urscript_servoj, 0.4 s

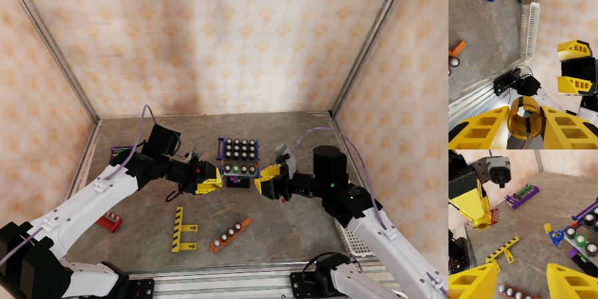R joints 18 51 43 -22 -42 0, 228 -114 266, 41 83 -37, 78 -53 -33, 43. L joints -28 80 67 -37 51 -56, 222 17 260, -5 -87 -48, 10 -48 87, 27. Camera -119 16 833, 62 -4 -78, -5 -100 2
servoj([0.3103, 0.8875, 0.7586, -0.3843, -0.7280, 0.0018]) # right
rq_move(138) # right
servoj([-0.4915, 1.3885, 1.1771, -0.6486, 0.8870, -0.9712]) # left
rq_move(181) # left

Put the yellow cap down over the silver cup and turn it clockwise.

servoj([0.3188, 0.8758, 0.6794, -0.0973, -0.8765, 0.0647]) # right
rq_move(136) # right
servoj([-0.5370, 1.4233, 1.1486, -0.2433, 0.9961, -1.3222]) # left
rq_move(255) # left
